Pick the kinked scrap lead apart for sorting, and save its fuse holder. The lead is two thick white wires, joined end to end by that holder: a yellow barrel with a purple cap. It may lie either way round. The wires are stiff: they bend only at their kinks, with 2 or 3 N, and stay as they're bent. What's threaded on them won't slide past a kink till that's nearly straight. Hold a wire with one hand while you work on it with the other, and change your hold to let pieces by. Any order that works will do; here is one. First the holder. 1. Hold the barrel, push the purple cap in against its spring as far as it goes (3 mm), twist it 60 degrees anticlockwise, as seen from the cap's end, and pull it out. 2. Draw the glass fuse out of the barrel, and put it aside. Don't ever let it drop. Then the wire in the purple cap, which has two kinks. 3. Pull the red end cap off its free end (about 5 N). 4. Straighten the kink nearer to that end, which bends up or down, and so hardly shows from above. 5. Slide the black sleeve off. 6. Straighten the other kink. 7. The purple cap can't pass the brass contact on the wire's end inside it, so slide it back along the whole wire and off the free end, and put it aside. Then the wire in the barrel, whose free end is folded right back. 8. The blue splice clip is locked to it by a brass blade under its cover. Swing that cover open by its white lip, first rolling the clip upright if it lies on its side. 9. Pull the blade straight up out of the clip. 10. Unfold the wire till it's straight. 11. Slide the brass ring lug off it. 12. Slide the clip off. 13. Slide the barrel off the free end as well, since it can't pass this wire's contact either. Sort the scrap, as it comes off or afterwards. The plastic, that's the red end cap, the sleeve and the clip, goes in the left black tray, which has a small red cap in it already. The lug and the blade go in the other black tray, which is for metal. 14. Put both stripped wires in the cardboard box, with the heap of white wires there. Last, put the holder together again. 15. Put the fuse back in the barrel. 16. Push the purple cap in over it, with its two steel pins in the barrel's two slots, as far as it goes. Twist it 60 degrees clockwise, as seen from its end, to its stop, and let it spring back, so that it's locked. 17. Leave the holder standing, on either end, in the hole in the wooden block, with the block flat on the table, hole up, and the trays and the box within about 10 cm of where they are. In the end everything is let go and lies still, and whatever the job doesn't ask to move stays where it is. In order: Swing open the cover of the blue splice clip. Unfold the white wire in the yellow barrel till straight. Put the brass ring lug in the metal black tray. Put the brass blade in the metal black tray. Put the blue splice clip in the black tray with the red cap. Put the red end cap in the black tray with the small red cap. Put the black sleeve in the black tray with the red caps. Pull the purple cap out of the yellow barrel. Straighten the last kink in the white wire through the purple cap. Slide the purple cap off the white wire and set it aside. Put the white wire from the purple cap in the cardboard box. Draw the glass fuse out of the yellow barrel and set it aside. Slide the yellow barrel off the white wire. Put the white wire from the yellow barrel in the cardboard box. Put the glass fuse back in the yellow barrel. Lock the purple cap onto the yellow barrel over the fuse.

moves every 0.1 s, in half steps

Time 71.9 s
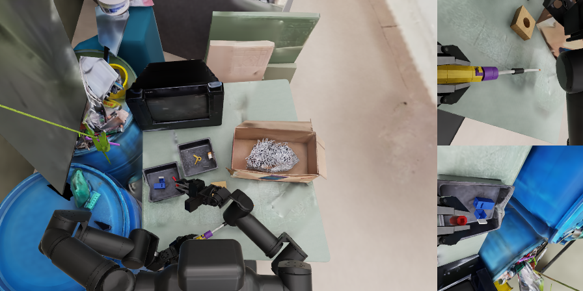C568 R456807330417542536500436576015e563779250 L483816271562571535549500413026e378732270

R465554505466504476490
R468554506468504476490e462484557
R471548505474502478490e472478562
R481544506480500478490
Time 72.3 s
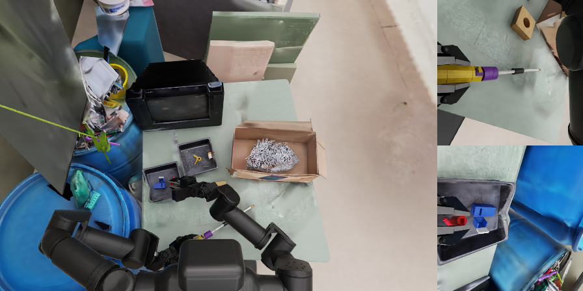C568 R449814333424558529498452588015e555777258 L483816271562571535549500413026e378732270

R491530497488498485490
R496528499489498488490
R500534500487498487490e496480541
R496530501487498487490e499478546
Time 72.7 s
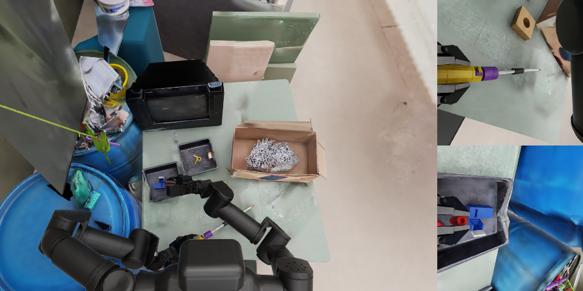C568 R445817334426562525497459591015e550775263 L483816271562571535549500413026e378732270

R503530503493498485490
R504528501492498487490
R503528499491498489490
R506528502491498489490e499480534
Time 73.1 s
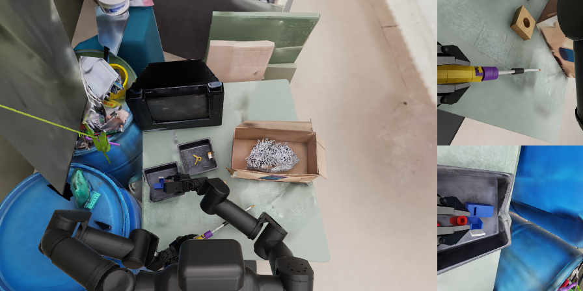C568 R443819335428566523497464593015e548773267 L483816271562571535549500413026e378732270

R506528500491498489490e505478535
R514524503498498489490
R516522497499498489490
R515520493497496490490
